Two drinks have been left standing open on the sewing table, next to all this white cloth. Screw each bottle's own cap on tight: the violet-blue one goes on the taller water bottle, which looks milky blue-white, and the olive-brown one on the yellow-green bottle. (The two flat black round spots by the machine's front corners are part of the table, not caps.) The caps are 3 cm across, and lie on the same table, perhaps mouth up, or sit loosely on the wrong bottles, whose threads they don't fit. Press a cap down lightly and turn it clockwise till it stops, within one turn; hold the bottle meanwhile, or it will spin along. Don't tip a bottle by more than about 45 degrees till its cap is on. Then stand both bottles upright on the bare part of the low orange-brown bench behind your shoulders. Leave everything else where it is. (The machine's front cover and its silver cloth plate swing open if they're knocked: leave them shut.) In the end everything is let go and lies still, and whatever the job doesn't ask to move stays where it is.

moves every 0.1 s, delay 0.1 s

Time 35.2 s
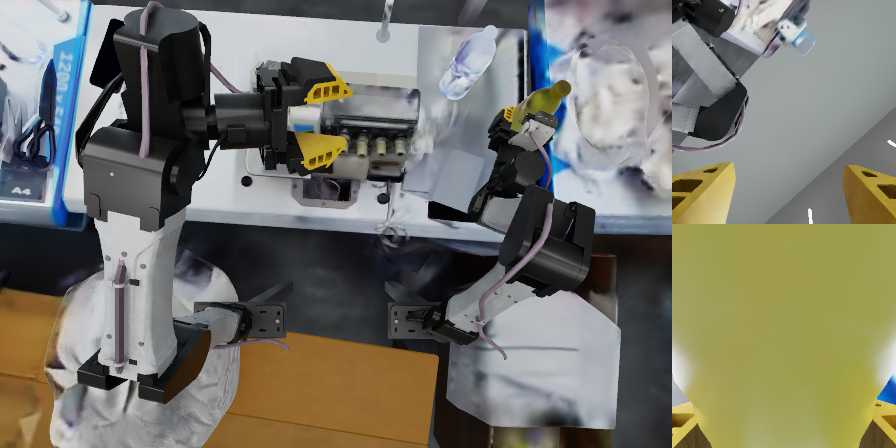C586 R601701324540520590591500459059 L502605289595529512513428569056

R480458481503488495490
R480456483504488495490
R477458483506484493490
R473463480505481492490
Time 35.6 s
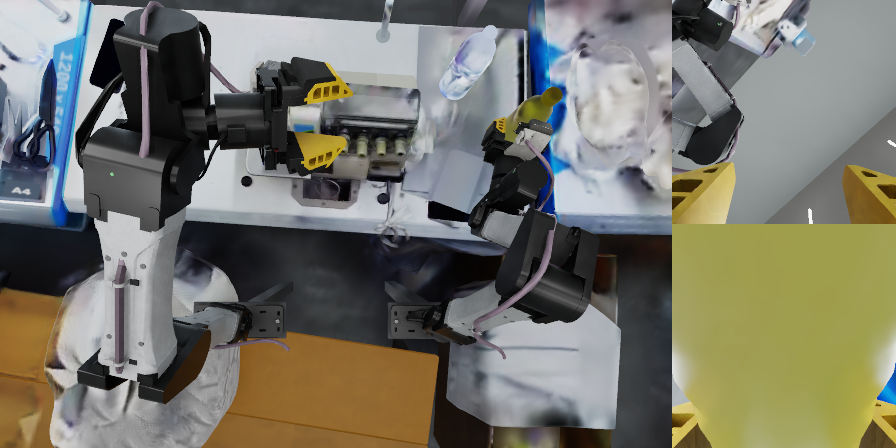C586 R595698317531525592595498468059 L502605289595529512513428569056

R475470482505483493490
R472471481505481492490
R468472479504478492490
R473472481504481492490
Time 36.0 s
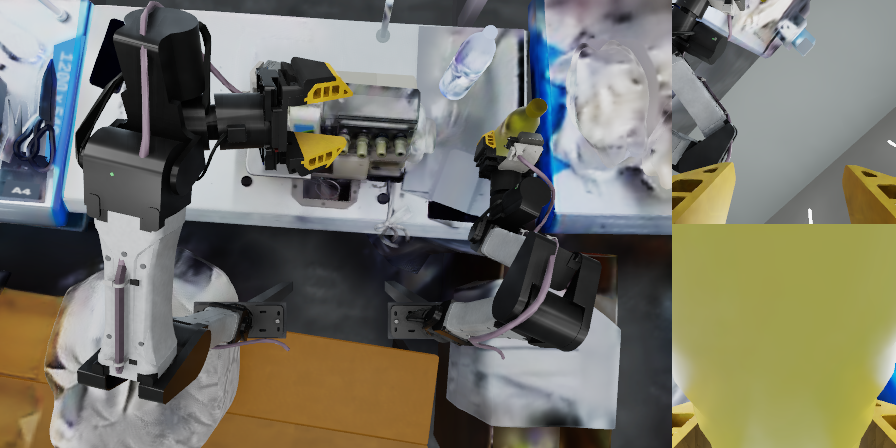C586 R587697310516527595599494485059 L502605289595529512513428569056

R470471481506480492490
R467472478506478491490
R471475480505481493490
R469474480506479492490
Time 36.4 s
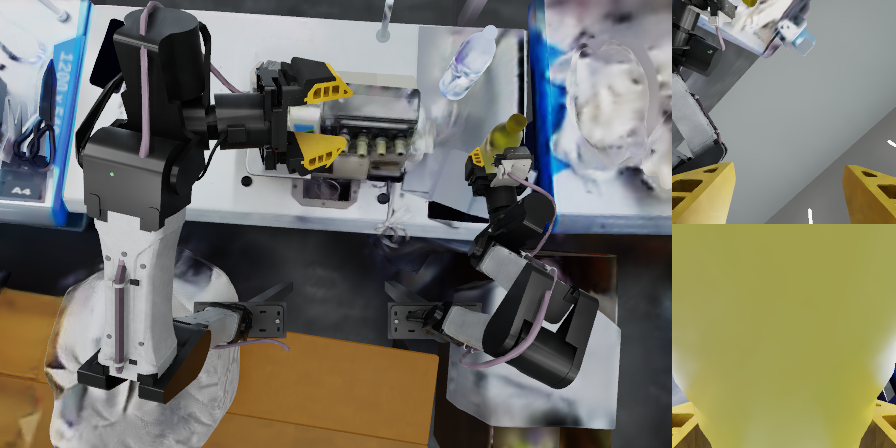C586 R579695303500530596600491503059 L502605289595529512513428569056

R466474478506477491490
R470476479506480492490
R467475478508478491490
R465475476509477492490
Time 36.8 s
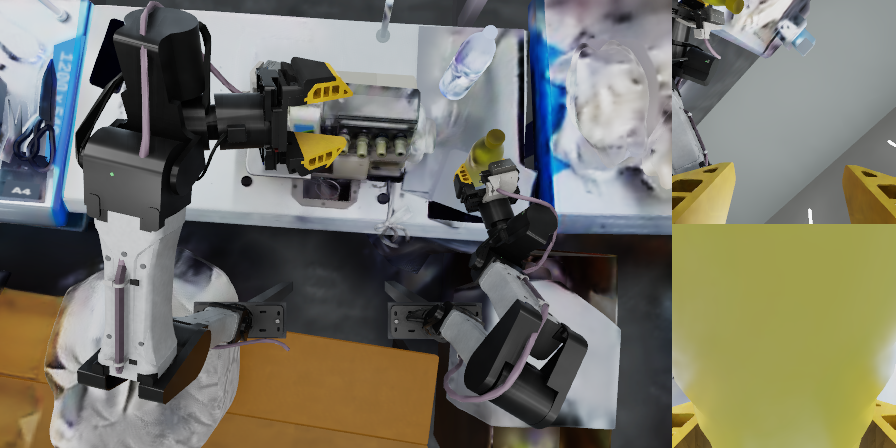C586 R571694296483532593597487522058 L502605289595529512513428569056

R468478478509479493490
R465476478511478493490 L499511493499498506500
R463476475510477493490 L498522487497496512500
R465478476510479494490 L498523485499496513500
